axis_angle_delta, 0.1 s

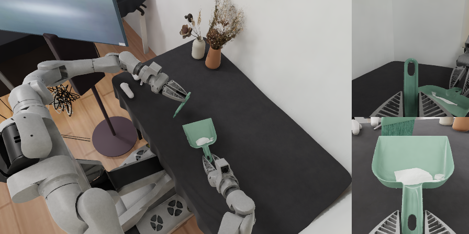R 512 -173 71, 24 80 -55, 96 -27 2, 29. L 560 100 192, 41 -89 -18, -91 -42 0, 19. Camera 150 -450 1113, 29 44 -85, 83 -55 0

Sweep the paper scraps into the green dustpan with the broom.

right position: -1.8 -2.1 -1.8; rotation: -0.68 0.66 -0.32 3.2; gripper: 0.0
left position: 0.0 0.0 0.0; rotation: 0.62 0.71 -0.33 0.1; gripper: 0.0
